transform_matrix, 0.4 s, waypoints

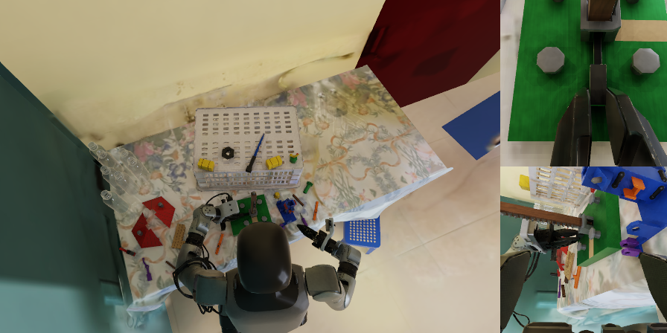R 201 -159 93, 61 77 -18, 6 -28 -96, 82. L 277 76 41, 11 -69 -72, -98 -18 1, 11. Camera -43 47 1163, 43 -3 -90, -6 -100 0
right matrix: 0.791 0.059 0.609 0.201 -0.574 -0.276 0.771 -0.159 0.214 -0.959 -0.184 0.093; gripper: 0.082
left matrix: 0.136 -0.984 0.113 0.277 -0.703 -0.176 -0.689 0.076 0.698 0.015 -0.716 0.041; gripper: 0.011

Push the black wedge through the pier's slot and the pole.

right matrix: 0.789 0.062 0.611 0.201 -0.575 -0.274 0.771 -0.159 0.215 -0.960 -0.181 0.092
left matrix: 0.126 -0.986 0.108 0.278 -0.730 -0.166 -0.662 0.075 0.671 0.005 -0.741 0.042; gripper: 0.000
